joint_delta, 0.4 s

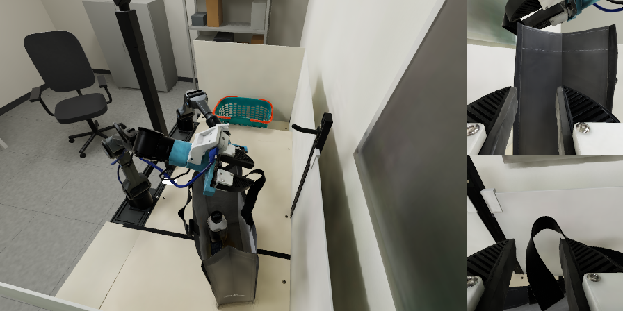R joints -32 95 -115 45 61 -36, 467 -390 433, 91 16 -38, 12 -98 -12, 42. L joints -49 130 -110 38 -37 -36, 386 -275 325, 31 -92 25, -94 -33 -2, 34. Camera 500 -743 839, -14 70 -70, 98 20 0

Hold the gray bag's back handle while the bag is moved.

R432445539521517470501 L520430636468419552501
